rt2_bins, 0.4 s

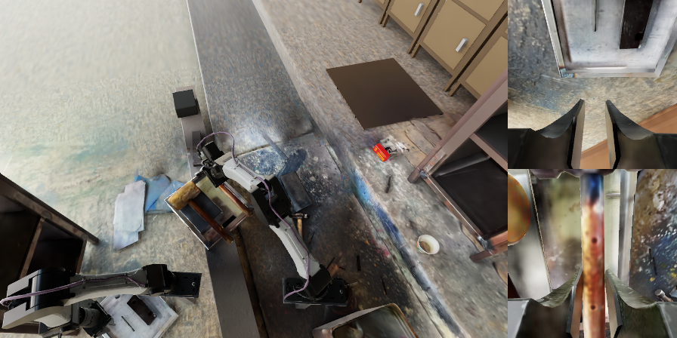R 420 133 380, 32 34 -89, 71 -71 -2, 24. L -129 496 213, 4 3 -100, 82 -58 1, 22. Camera -157 -48 1362, 56 2 -83, 5 -100 0

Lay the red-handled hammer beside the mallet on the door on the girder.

0 127 128 129 129 128 127 255 128 128 128 128 128 128 192
